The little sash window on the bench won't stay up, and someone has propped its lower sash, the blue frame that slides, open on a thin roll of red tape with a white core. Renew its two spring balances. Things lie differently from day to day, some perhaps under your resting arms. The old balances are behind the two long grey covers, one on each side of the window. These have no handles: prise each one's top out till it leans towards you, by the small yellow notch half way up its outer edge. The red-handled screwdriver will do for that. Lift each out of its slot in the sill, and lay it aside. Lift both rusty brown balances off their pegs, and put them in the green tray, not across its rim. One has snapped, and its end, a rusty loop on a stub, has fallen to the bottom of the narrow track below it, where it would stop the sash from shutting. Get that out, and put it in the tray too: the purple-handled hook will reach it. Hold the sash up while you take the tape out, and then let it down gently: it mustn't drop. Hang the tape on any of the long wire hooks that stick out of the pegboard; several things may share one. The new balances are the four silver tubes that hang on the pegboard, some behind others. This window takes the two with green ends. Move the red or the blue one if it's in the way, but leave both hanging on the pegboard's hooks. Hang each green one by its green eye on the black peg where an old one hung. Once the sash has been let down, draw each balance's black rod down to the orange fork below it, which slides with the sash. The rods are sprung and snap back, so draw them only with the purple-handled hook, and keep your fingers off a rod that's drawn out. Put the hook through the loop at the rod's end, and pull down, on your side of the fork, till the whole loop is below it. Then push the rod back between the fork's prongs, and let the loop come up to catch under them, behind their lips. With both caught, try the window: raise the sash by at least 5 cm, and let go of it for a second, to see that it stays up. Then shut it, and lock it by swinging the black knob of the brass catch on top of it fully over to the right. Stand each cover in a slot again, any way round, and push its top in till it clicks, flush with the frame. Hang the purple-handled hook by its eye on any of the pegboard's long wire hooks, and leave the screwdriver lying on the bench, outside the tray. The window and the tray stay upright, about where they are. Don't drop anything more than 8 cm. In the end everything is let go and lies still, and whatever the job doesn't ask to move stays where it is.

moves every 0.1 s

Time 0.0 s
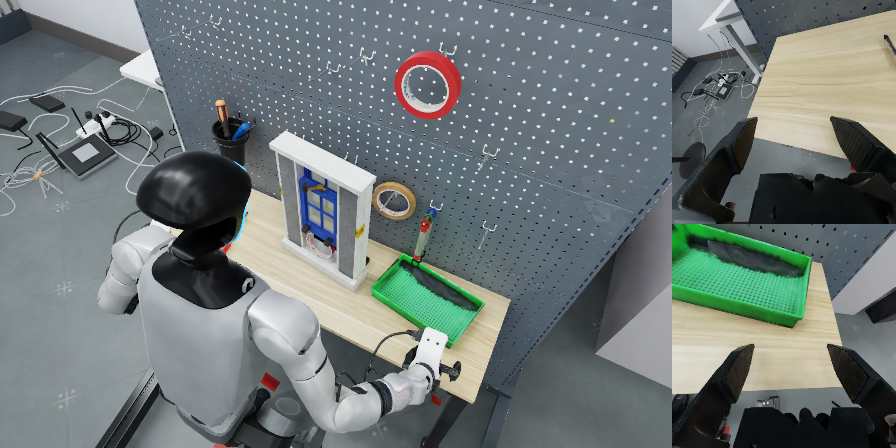C550 R561742358549561562585481452082e503688312 L389738445502556583592532477082e394689366

R488491505504493501492 L508493498502506496493
R476483509509487502492 L516487495504512491493
R480483510508489501495 L515486497504510492500
R479480513510488501491 L514483498505510492492
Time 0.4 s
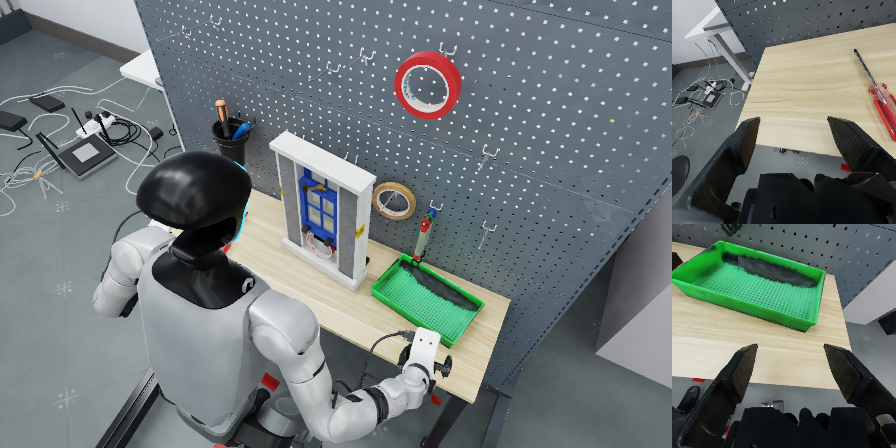C550 R555738359540557571591486461073e501687308 L394735443515553583591525468074e393688364

R474478513511486502492 L517481497506512491493
R478482510509489502500 L514484498505510492500
R477479511509488501491 L514483497505510492492
R473477512510487502491 L516481495505512491492
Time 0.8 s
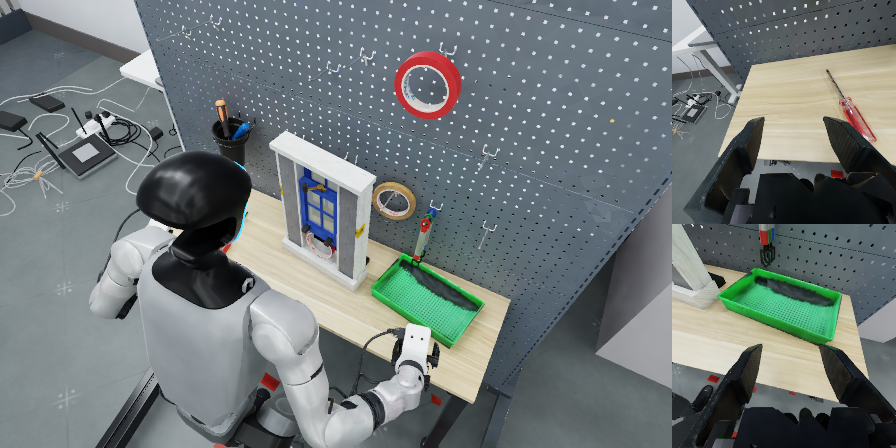C550 R547731363528550582596491473061e499686304 L400731442531547583589517457064e392688363

R476479510509488502495 L514483496505510492500
R475478510509488502493 L515481496505511492492
R472476511510486502493 L516480494505512491493
R475478509509488502500 L513483495505510492500
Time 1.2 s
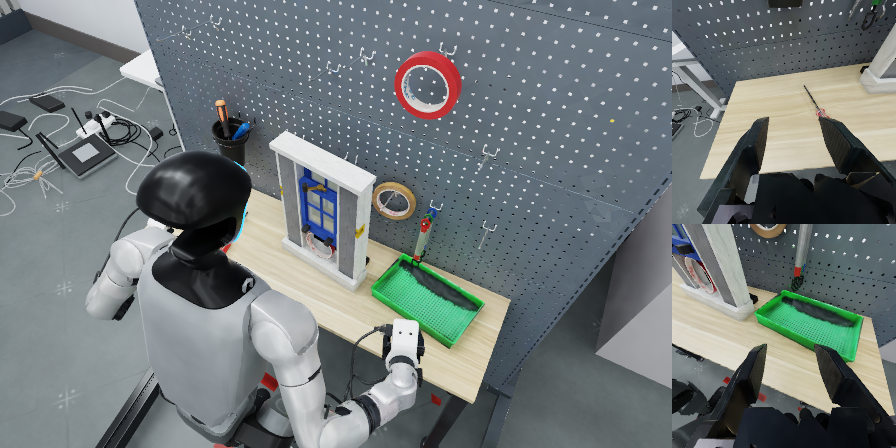C550 R539725366515543589599495486053e497685301 L405726440545540580584511447056e391687362

R474478508509488502500 L514482495505510491495
R472475509510487502500 L515481493505511491495
R475478508509488502500 L513483493504510492500
R476479507509489502500 L512483494505509493500
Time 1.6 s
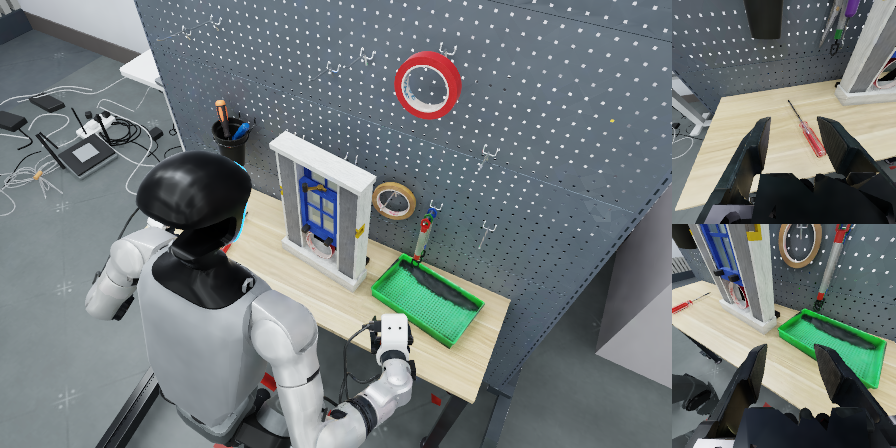C550 R529717369499532595600498502052e496684299 L411720437560529574577505436051e391687362

R478481506508490502500 L512484494504509493500
R479482505507490502500 L511485495504508493500
R482485505506492502500 L509487496503507494500
R489490502504495501500 L505491498503504496500
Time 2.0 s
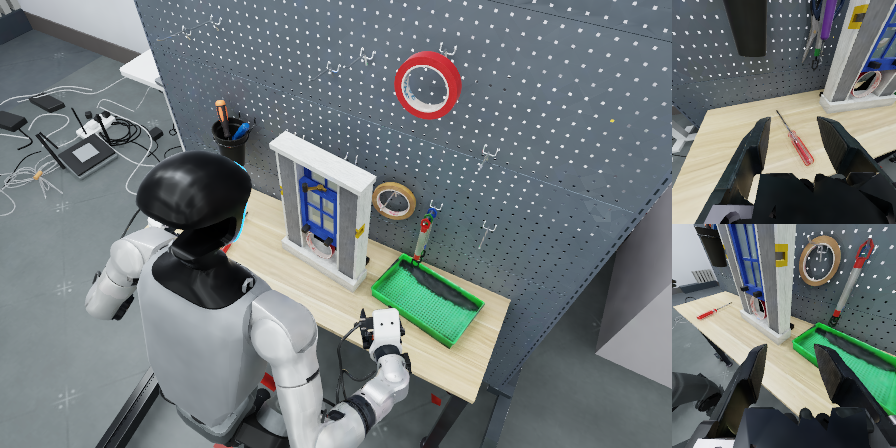C550 R523712371488526596599499512052e495683298 L414716435568523570571502430051e391687362

R495494501502498500500 L504492498502504497500
R498498499 L505492498502504496500
L506492497502504496500
L506491498503504496500
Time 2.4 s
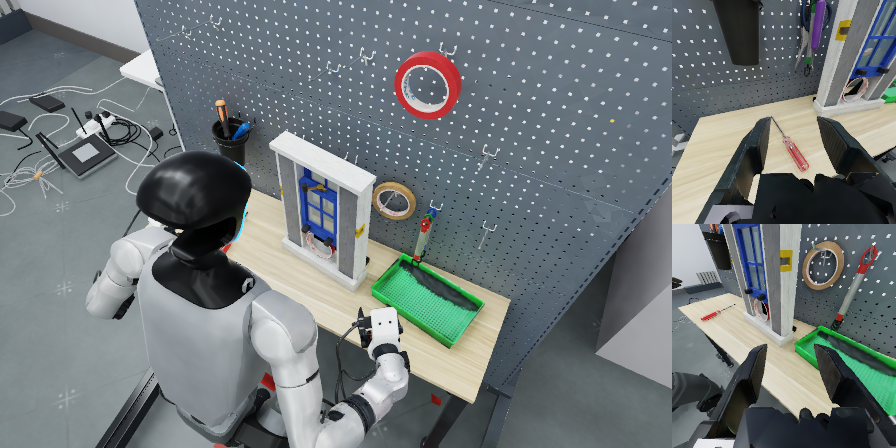C550 R521711371486524596599499514052e495683298 L417714434573518566567501426051e391687362

L505493497502504496500
L505493497502504496500
L505493497502504496500
L503495498501502498500
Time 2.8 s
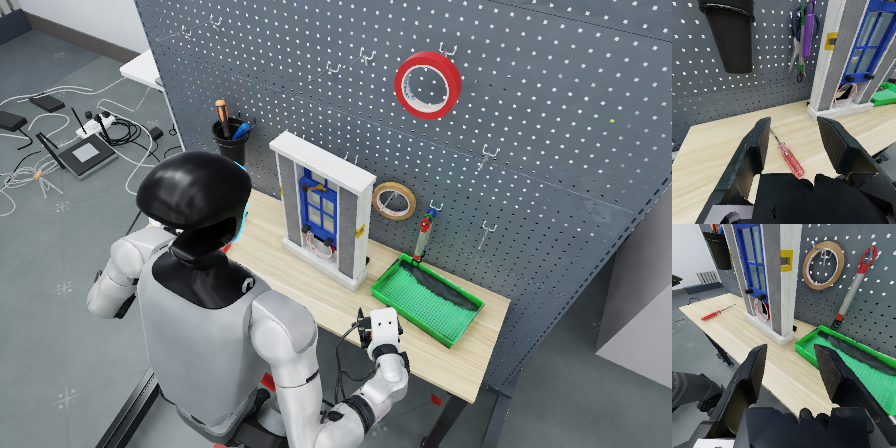C550 R521711371486524596599499514052e495683298 L419712433577514563563500423051e392687363

L501497499
hold
hold
hold
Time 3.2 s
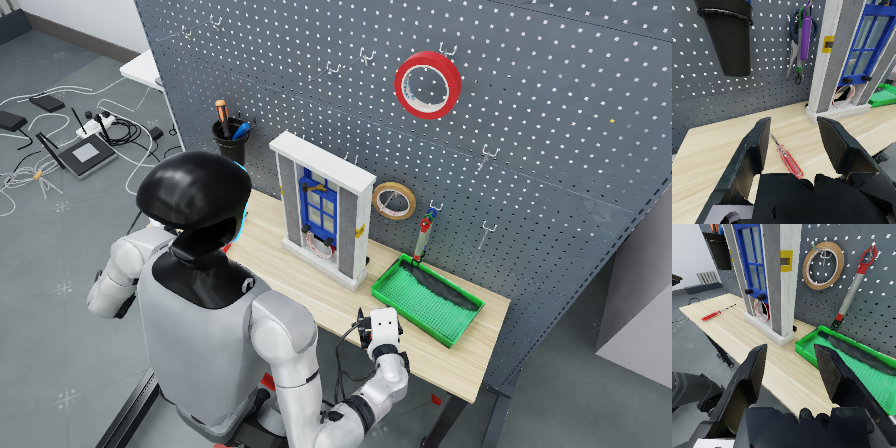C550 R521711371486524596599499514052e495683298 L419711433578513562562500422051e392687363

hold
R509498513501507500494 L502507507495497503500
R518496525501514500494 L505515513490494506500
R515498522500513501500 L505515511491495506500
R516499523499514501494 L505517511489495508491
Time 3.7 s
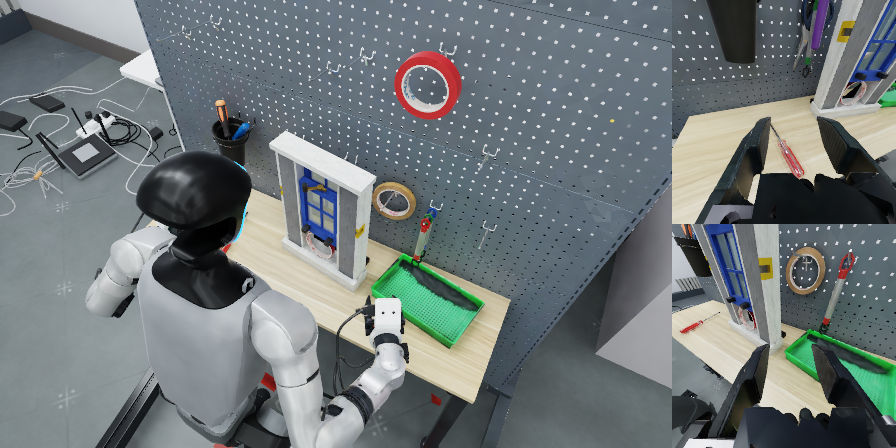C550 R526709377500522598600500501046e495685301 L420715436573522565567495426049e391687364

R519498528500516500494 L505519514488493510491
R514497524500512500500 L506515511490495508495
R515498523499514500494 L506516510490494508494
R518496526499517500494 L506517512488493510495
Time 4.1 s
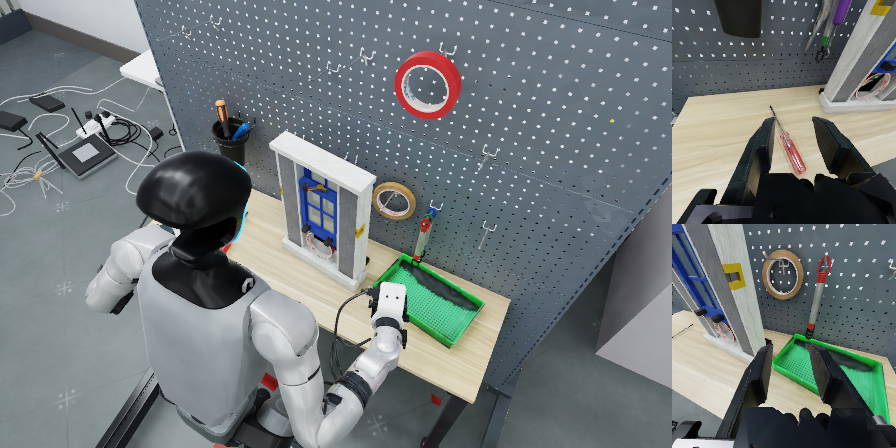C550 R532708386517521596598501482038e495688306 L422720440565537567574492433040e391686366

R514496523500513499500 L505513510491495508500
R514496522499513499495 L505514510490494509495
R518495526499516499495 L505517511488492510495
R520491534499520500500 L507519513486491512492
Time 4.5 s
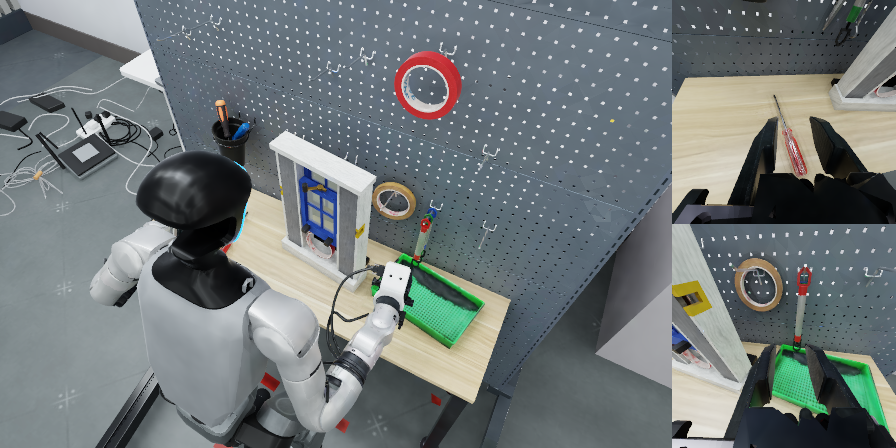C550 R539705395535520591593502464032e496692314 L424725444555552565580490440033e392686370

R520491532498520500500 L505519511486491512495
R512496520498513499500 L502513506490493509500
R510496517498511499500 L502510504491494508500
R509495517498511499500 L503508505492494507500
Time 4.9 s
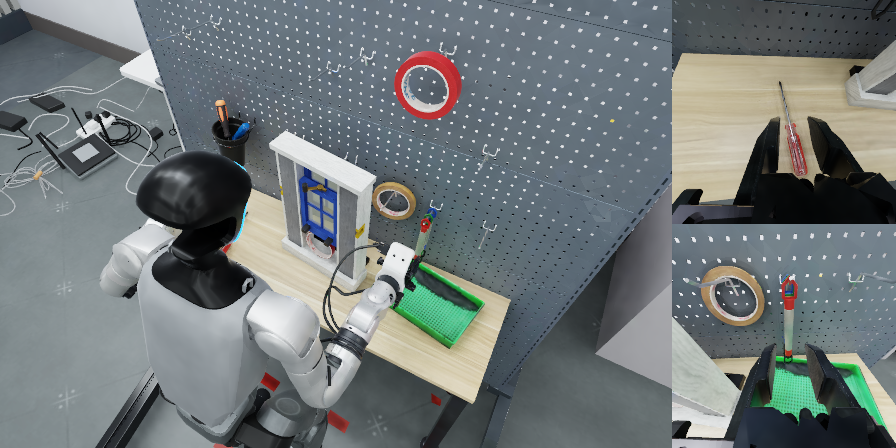C550 R544703402551521583585502447032e496694325 L426730446543566562586492449030e394687376

R509491520499511499500 L505506507493495507500
R507495515498509499500 L503506505494496506500
R503497510498505499500 L502507504492495507500
R499498507 L502508505492494507500
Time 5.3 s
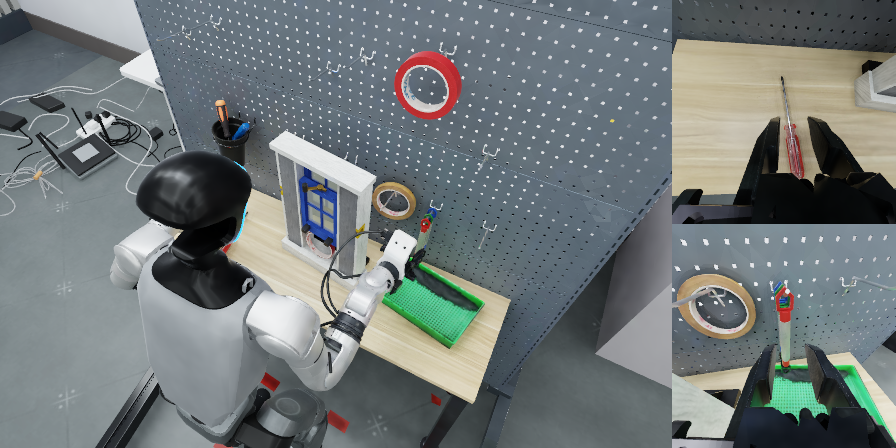C550 R547702405560523577579502438032e496694331 L427732448535574558589494454030e398688380

R497497505 L503508505491493507500
R497495506 L502507503493495505500
R497495506 L502507501493495506500
R497495506 L503506502492495507500
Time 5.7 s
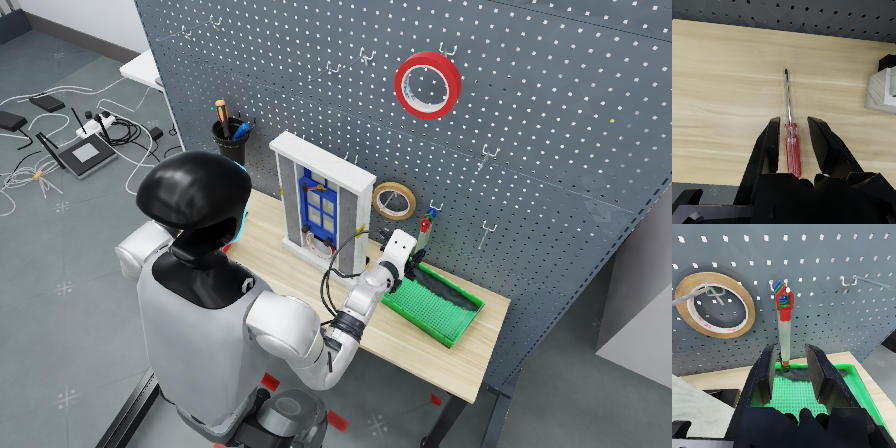C550 R547702406560523577579501438032e496694332 L428735449525581553592497461030e402688385

R497496505 L505506503491494507500
R498497503 L503505502493495506500
R499498502 L501504500496497503500
hold
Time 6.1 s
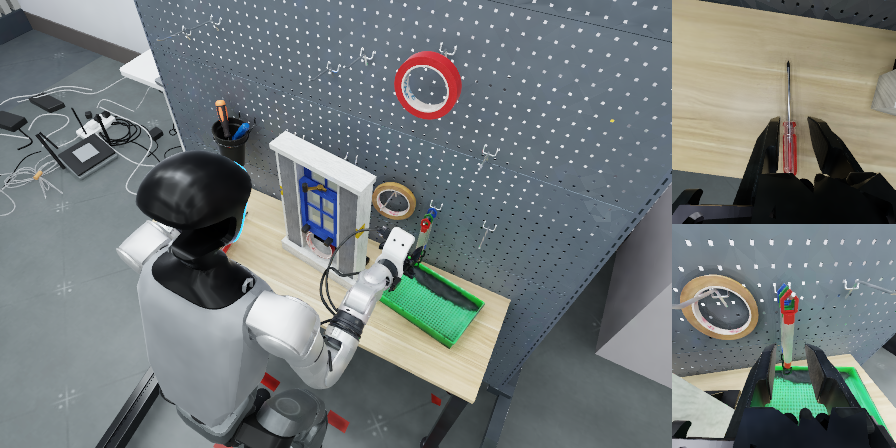C550 R546701407559523577579501439032e496694332 L429737448518586547594499466030e406688389

L501498503
L502498503
L502497504
L502498503
L501499502
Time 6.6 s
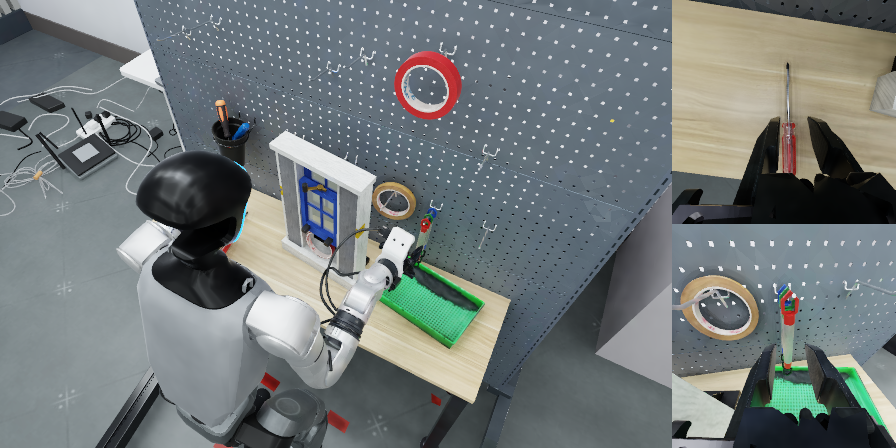C550 R546701407559522577579501439032e497694333 L429736449519586547594498466030e406688389

hold
hold
R509501512500500499493 L501509504
R518501524500500499493 L501519506501501501500
R522505525 L499527508
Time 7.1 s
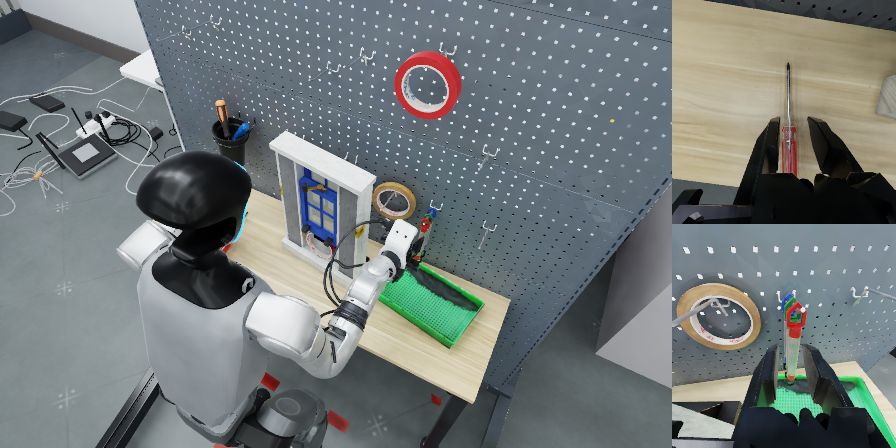C550 R549700413559521578580500439025e499693337 L430740451519586548594499466030e408688390

R521509518 L499529508
R513509508 L499527507
R508505502 L500525506
R504501498 L499516503
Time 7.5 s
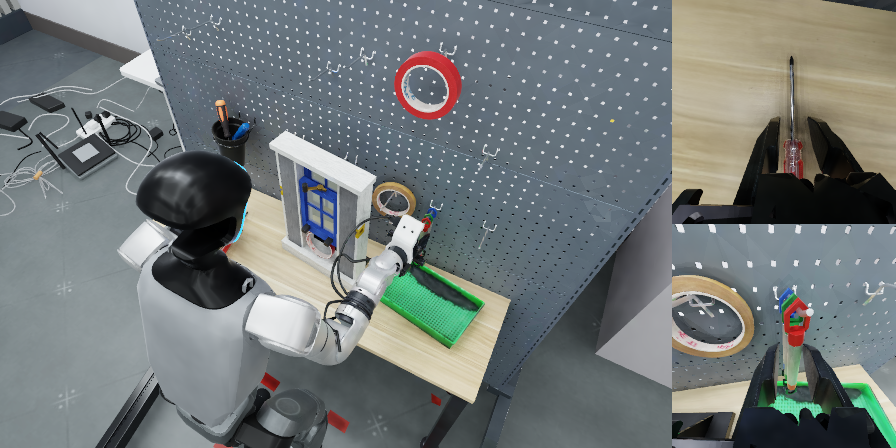C550 R552703416559523577579500439025e501691342 L430748453518586548594499466030e412687393

R503498499 L498509500
R503498499500500499475 L498503499500501501470
R503498499500500499475 L500501499500502501470
R502498500500500500486 L500501499500501501484
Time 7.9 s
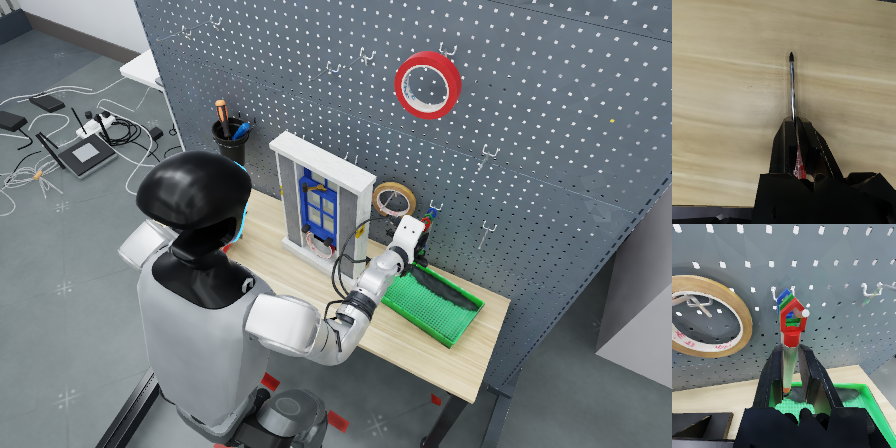C550 R553703416559523577579500439015e502691342 L430750453518586548594499466005e413687393

R501499500501500500486 L499500500500501501495
R501499500500500500486 L499500499500501501495
L499501499500501501495
R500496500 L499485499
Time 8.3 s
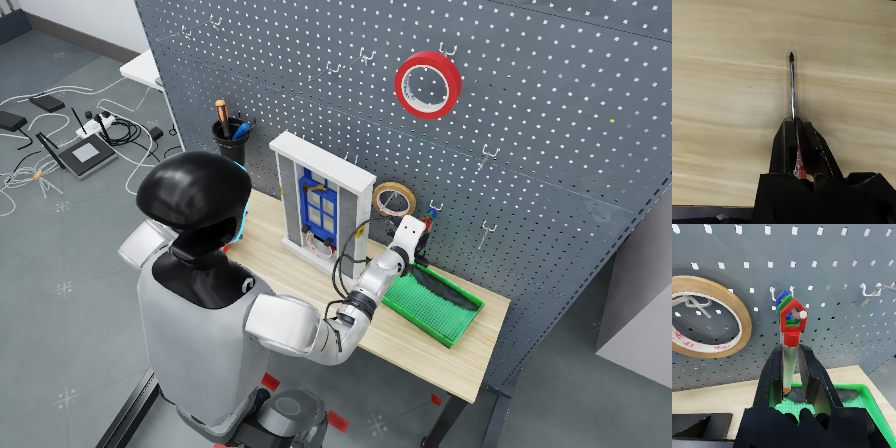C550 R553702416559523577579500439015e502690342 L430749453518586548593500464005e412687393

R500492500 L499470499501501501495
R500492501 L500469500
R497493496 L504469502507505500495
R495495491 L503471500511509503495
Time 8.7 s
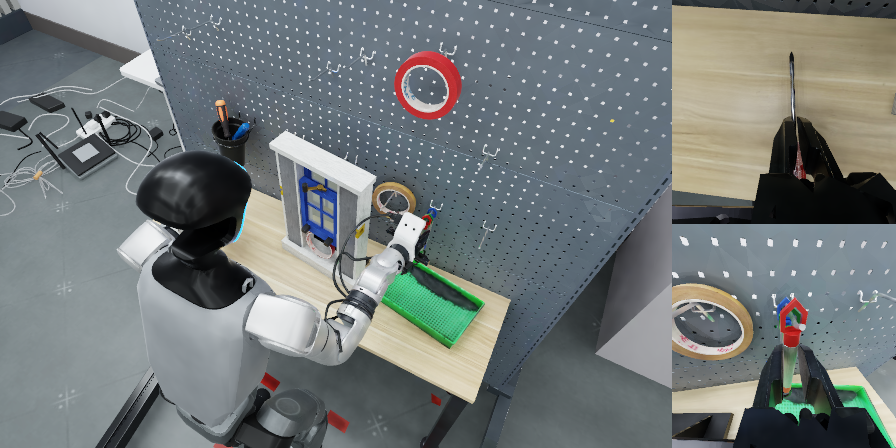C550 R553700416559523577580499439015e502690342 L429742452517585549592503462005e409687391

R494495489 L504470499515513505495
R494497490 L507470500517515505495
R494498491 L507473498518516506495
R494498491 L506472500520516506495
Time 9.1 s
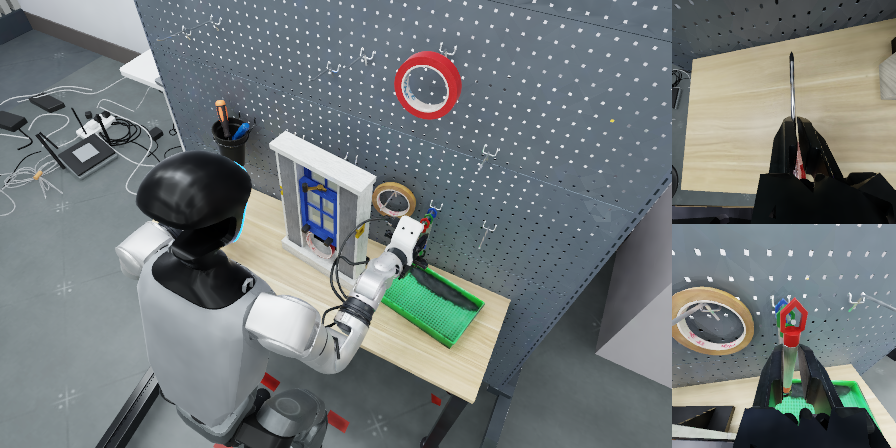C550 R552699412560522577579498439015e501692338 L429734450520578559584517449005e401688385

R491498482 L507471500520516506495
R487498474 L507471501519516506495
R501496470 L507472502519515506495
R517495473 L508474501518515506495
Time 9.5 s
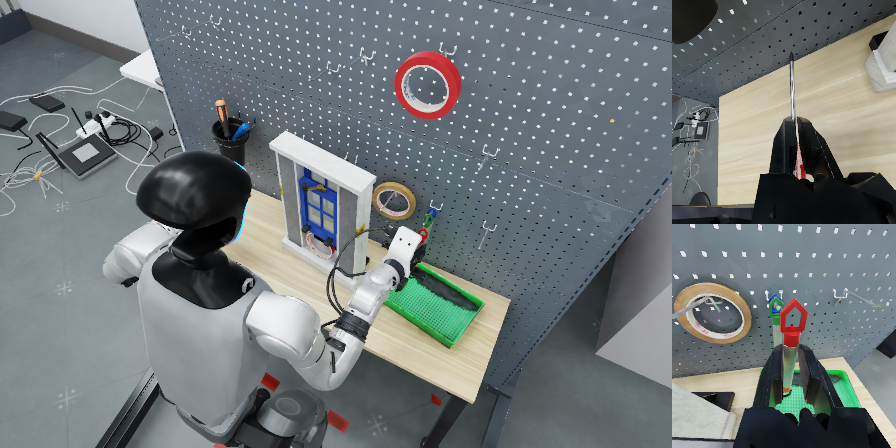C550 R551698403560522577579498439015e499693331 L431725449528565570569538438005e394685381

R520498481 L506480501513510504495
R523502481 L505481503512509504495
R528504479 L504482503512509504495
R532504475 L503482502513509505495
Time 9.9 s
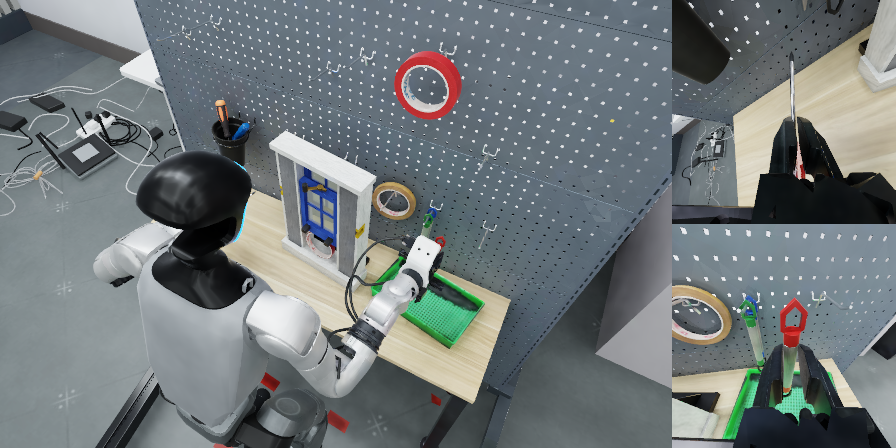C550 R559697397559522577580498440015e503692327 L433720449533557575559549436005e391683380

R534503475 L505482502513510505495
R535503474 L506481503513510505495
R534504474 L505482503513510505495
R531501489 L506480502515511506495
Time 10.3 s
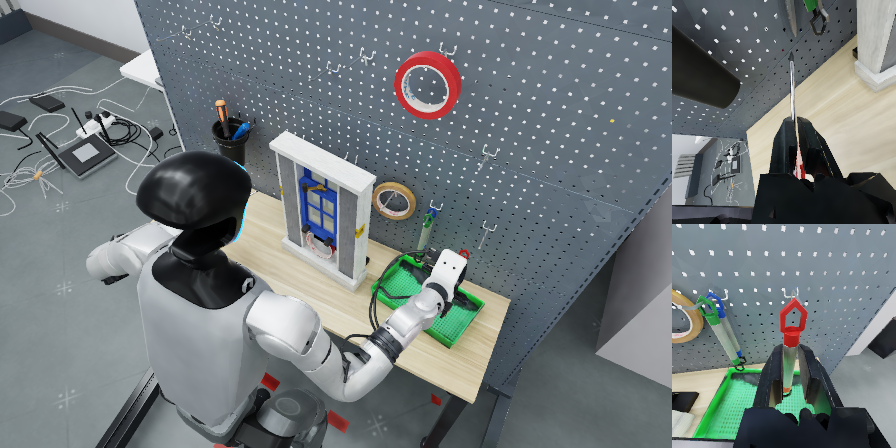C550 R570698390559523577580498440015e508689325 L436716449540550577547561436005e389680380

R528500503 L507478503517513507495
R519502505 L509476503518514508495
R510505499 L510476503518514509495
R503505496 L509478504518514509495
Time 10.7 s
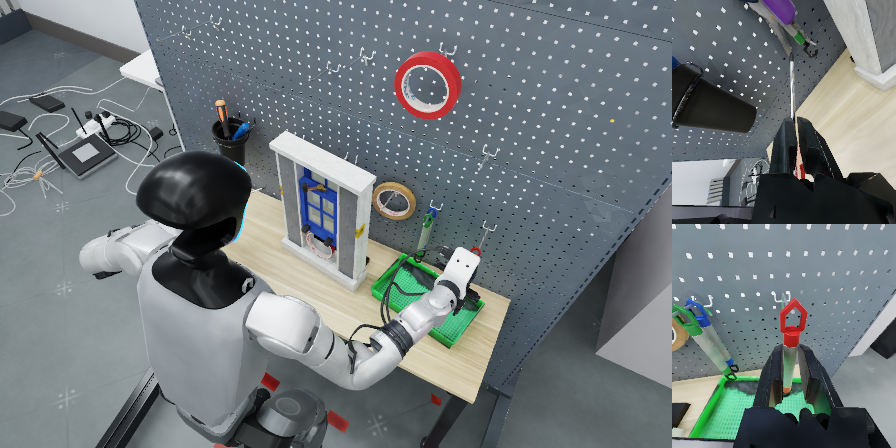C550 R575698392559523578580501439015e512686329 L440709450549539578529577443005e387677381

R502500497 L509478504518515509495
R502499497 L509478505518515508495
R502500497 L509478505518514508495
R502500497 L506484504513509505495
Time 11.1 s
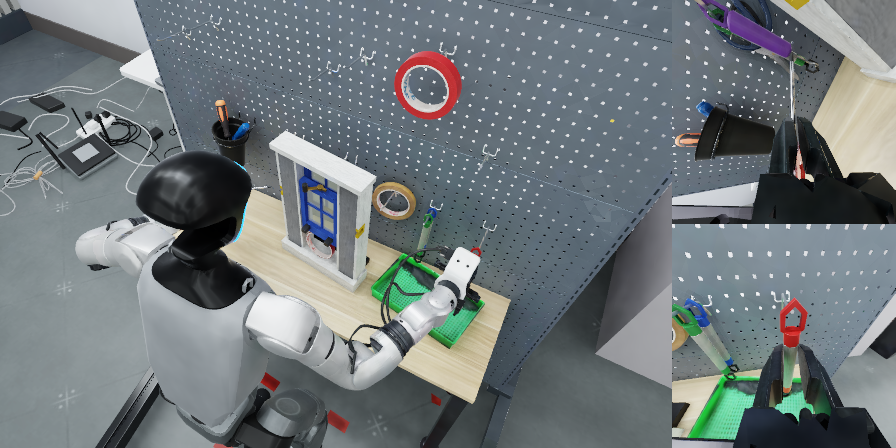C550 R575698392559522578580500439015e512686329 L443703450560530574511589455005e386674384

R502500498 L504485504512508504495
R501501498 L503485505511508504495
R501501498 L503484505512508505495
L502488504508505503495
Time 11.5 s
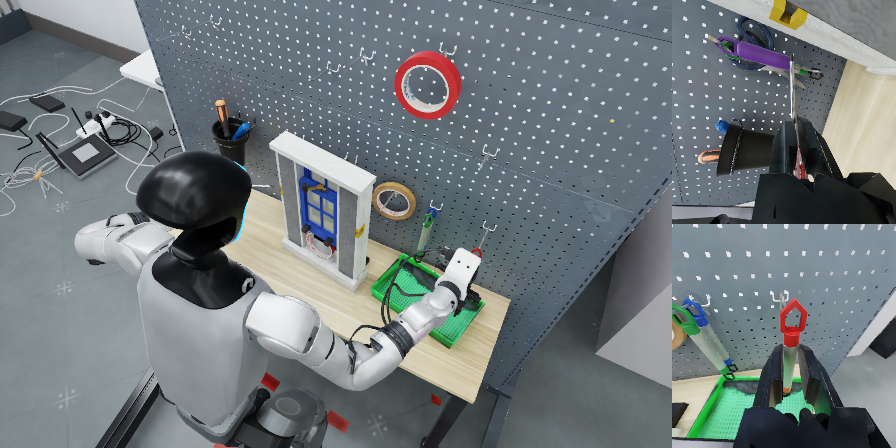C550 R576698392559523577579500439015e512686328 L446700451566526571501593464005e386672386

L501489504507504502495
L501488505507504502495
L501487506509505503495
L501487505509506503495
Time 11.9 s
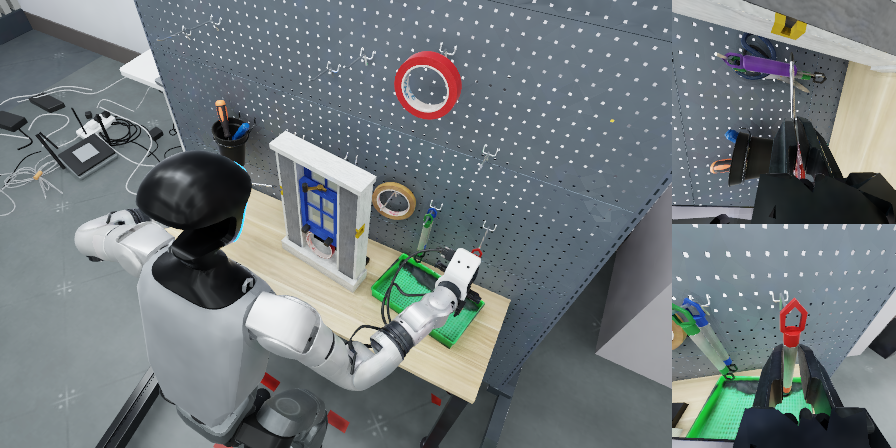C550 R576698392559523577579500439015e512686328 L447698451569524568497595470005e386671387

L501488505508505503495
L499490505505502501495
L498492505503500500495
L497494505
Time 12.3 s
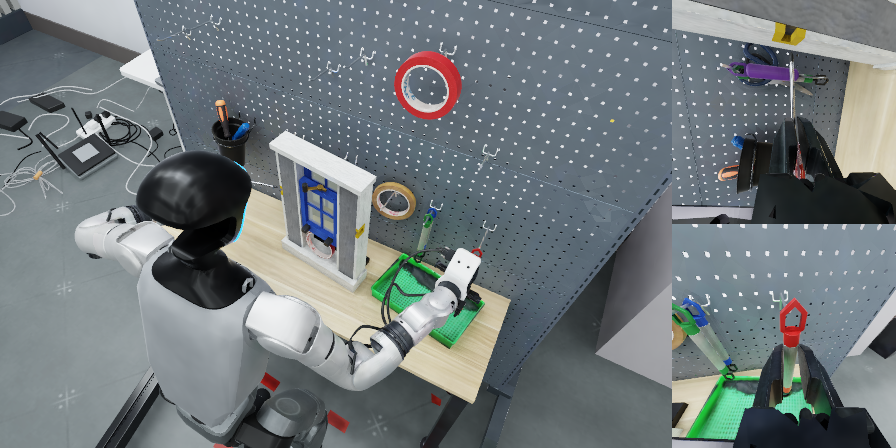C550 R576698392559523577579500439015e512686328 L448696451572523565492596475005e386669388

L497494505
L497494505503498499495
L497493505502498499495
L497494505
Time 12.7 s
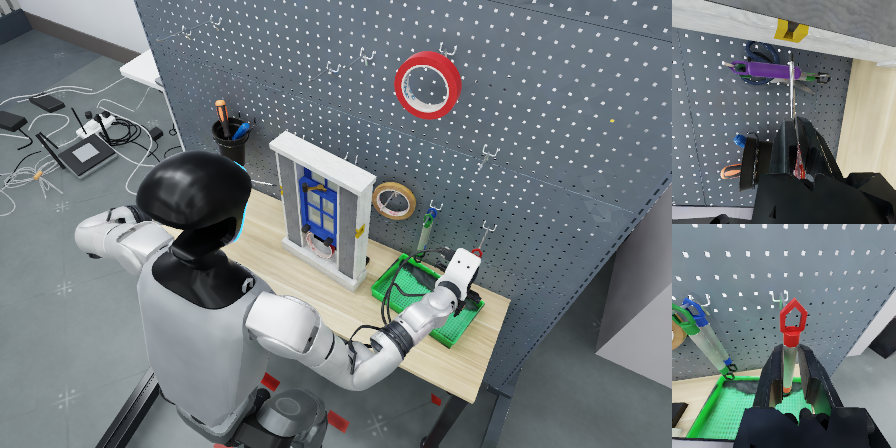C550 R576698392559523577579500439015e512686328 L448696451572522566492597476005e386669388

L498496503
L499498501
hold
hold
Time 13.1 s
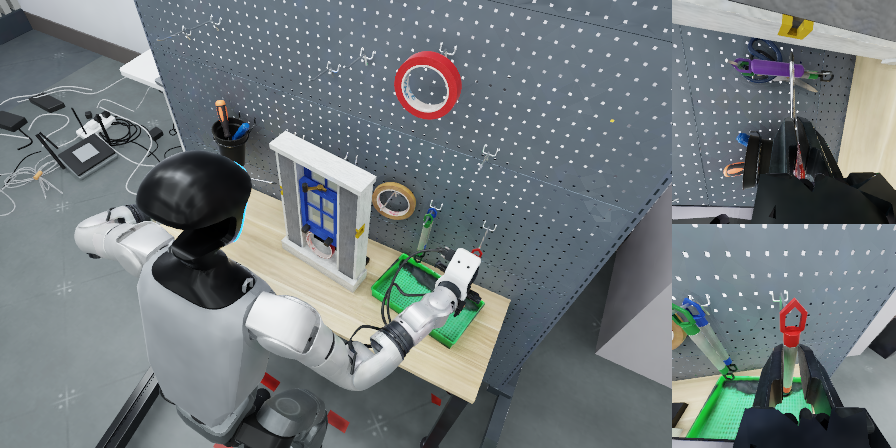C550 R576698392559523577579500439015e512686329 L447695452571521567493597477005e386669388

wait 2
R502500502 L504501496
R503500505 L509501493
R505501508 L513501493
R505501511 L514502493
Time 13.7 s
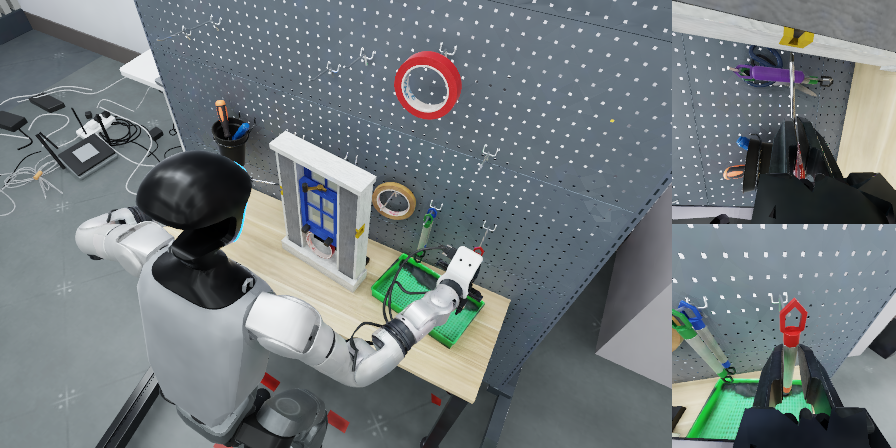C550 R577698393560522577579500439015e513686330 L450694451571521567494597476005e386670388

R507503513 L514502494
R507504514 L514502495
R508508515498505501490 L515501495
R509512516497511502490 L515501495
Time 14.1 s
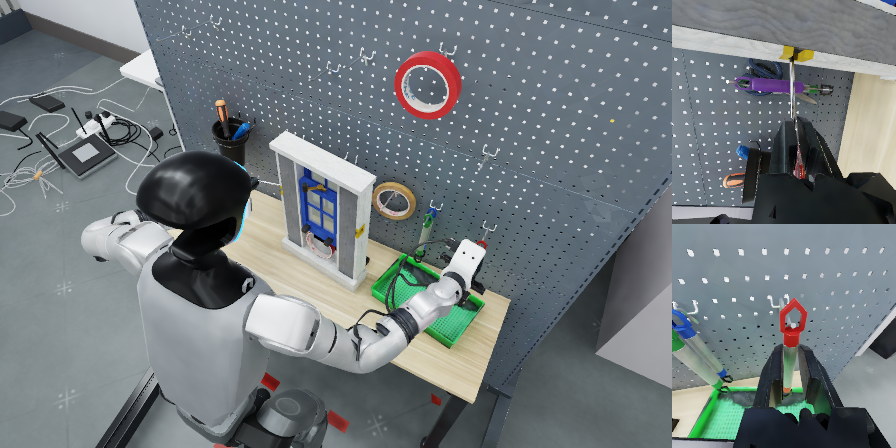C550 R580699398562523575577500436015e514683336 L454695449571521567494597476005e388673388

R508512517496516503490 L511501496
R507511517495519504490 L506501497
R504509511495513503490 L500501493
R500511507496505502490 L497501489
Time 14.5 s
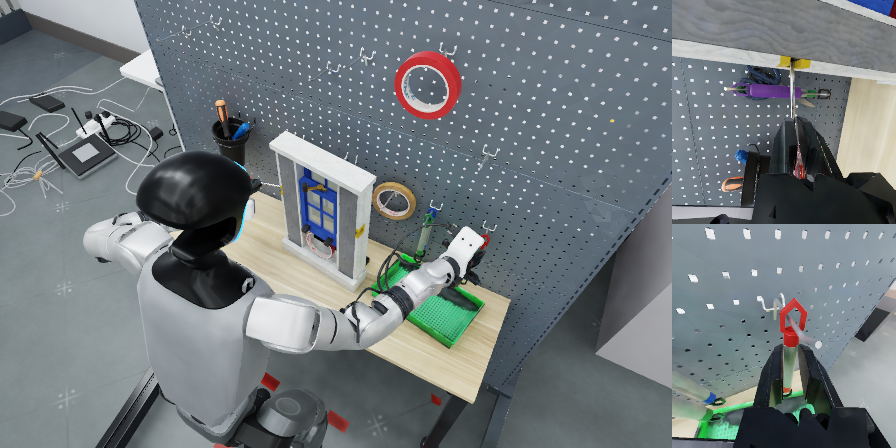C550 R583701402574528561564500423015e514681345 L455696448571522567493597475005e388673388

R498508503 L494499487
R497504504 L493496488503501499495
R496504504 L497496491503502499495
R496504504 L501496496
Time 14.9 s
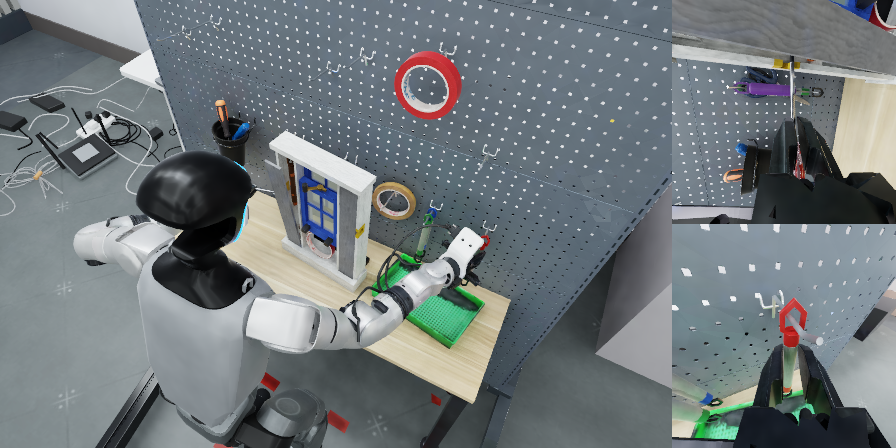C550 R583702402574527561564499423015e514681345 L452696444571522567493597475005e385672385

R496504504 L495497499
R496504504 L489499499
R497503503 L485499500
R498502502 L491498501
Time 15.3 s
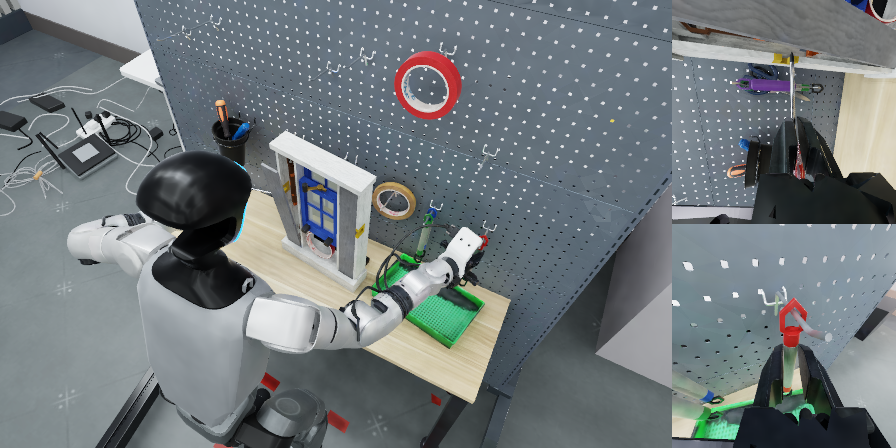C550 R583703403574528561564499423014e514681346 L449695444572521566492597478005e384669384

R499501502 L492498501
L493500501
L491500501
L491500501
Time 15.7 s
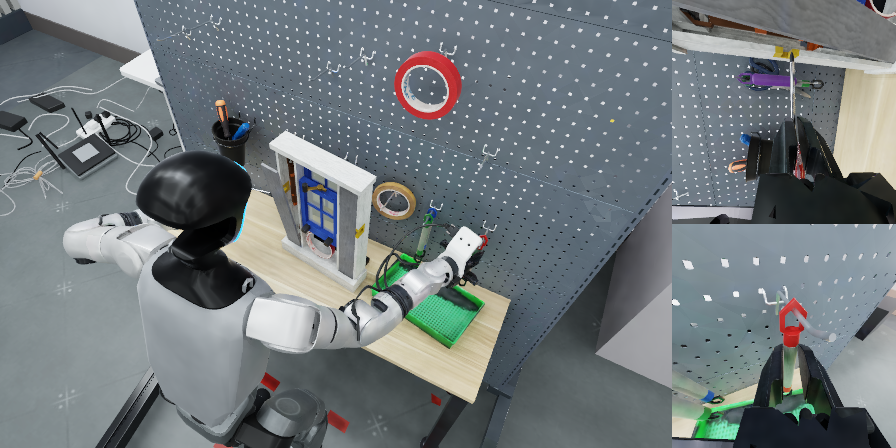C550 R583703403574529561564499423014e514681346 L446695444572521566492597478005e382668383

L491500501
L491500501
L494500500
L497500500
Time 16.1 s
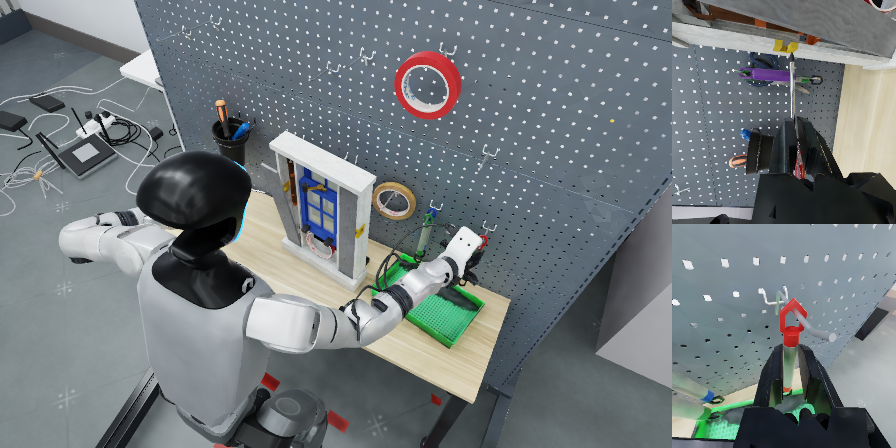C550 R583703403574529561564499423014e514681346 L444695444572521566492597478005e382666383

hold
hold
hold
R500500500500500500514 L495504495493501495495
R500500500500500500514 L491507490487502490495
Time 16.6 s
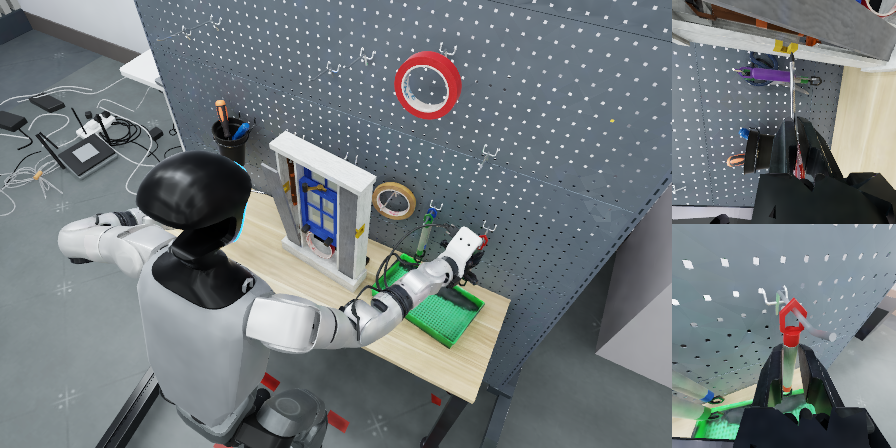C550 R583703403574529561564499423016e514681346 L443695444573521566494597476005e381666382

R500500500500500500512 L494507484484504486495
L500504481485505483495
R489495491 L508502480487506484495
R478491482 L511502480487505485495
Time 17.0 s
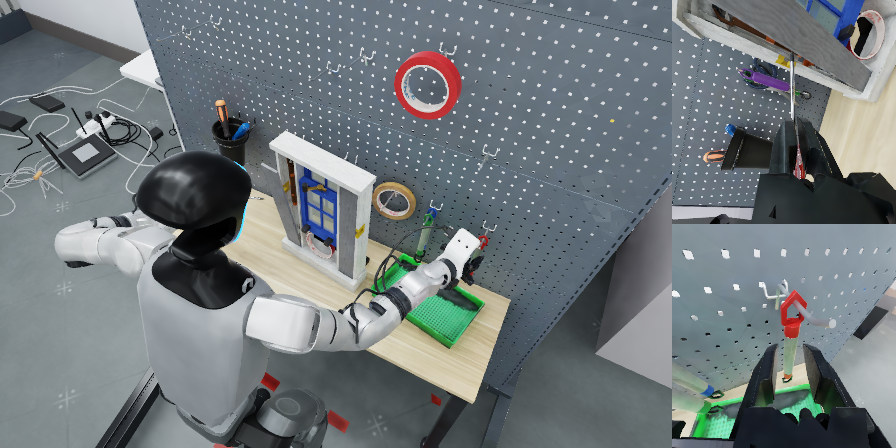C550 R580704401574530560564497423027e512683343 L443697438580517558510591459005e381667380

R473487480 L512503481489505488495
R469483487505497500500 L517503481488505488495
R464486492507494500500 L522503479487506487495
R470490495506494500500 L519503483489505490495
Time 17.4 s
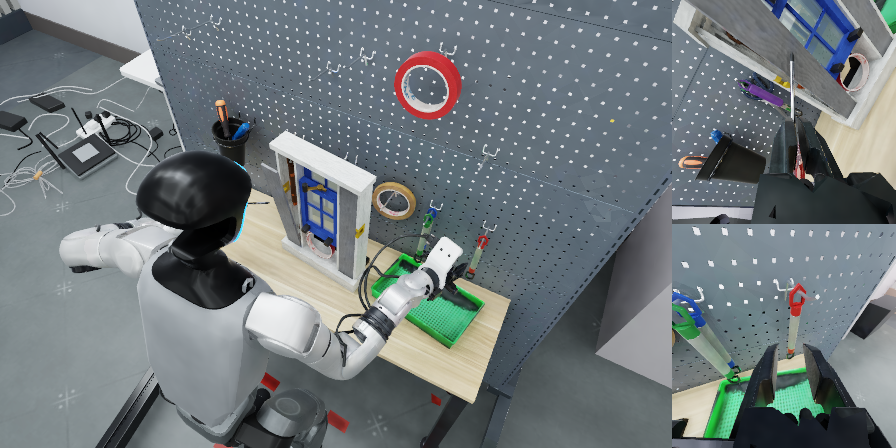C550 R569701395571528564567500426027e505690334 L449697432585512551520583447005e382670379

R470492504508492500500 L520502483489505490495
R466496510510489500500 L521501484488505490495
R465500511511488501500 L521500484488505489495
R464496511512487500500 L521500484488506489495
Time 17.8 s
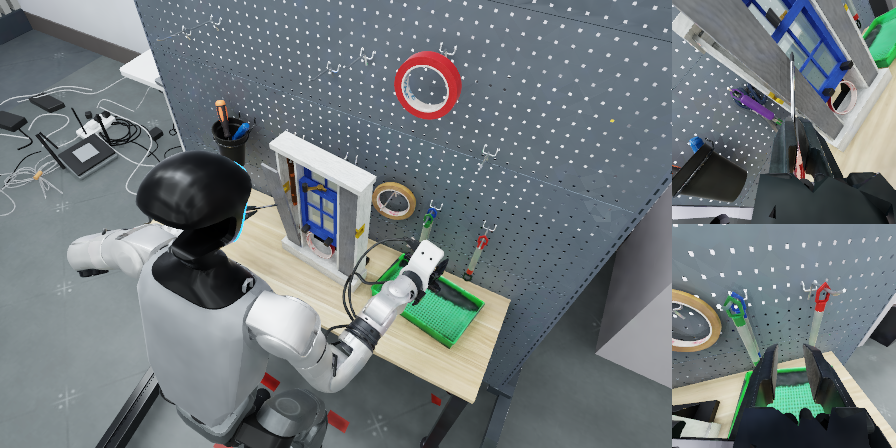C550 R558700398563521575575507434027e500693329 L455697428588508546526573437005e384674379

R462496510512487500500 L521500484488506488495
R463497509511488500500 L519501486489505489495
R462496507511488500500 L518501486489505490495
R460494505512487500500 L518500485489505489495
